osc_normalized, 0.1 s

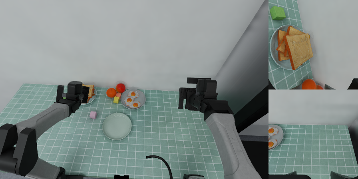R 337 -300 243, 73 0 -68, 1 -100 1, 74. L 455 255 165, 82 25 -52, 57 -19 80, 48. Camera -77 -32 828, 65 1 -76, 4 -100 3

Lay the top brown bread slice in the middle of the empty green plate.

[0.000, 0.000, 0.000, 0.000, 0.000, 0.000, -1.00, 0.013, -0.007, -0.016, -0.027, -0.002, 0.032, -0.26]
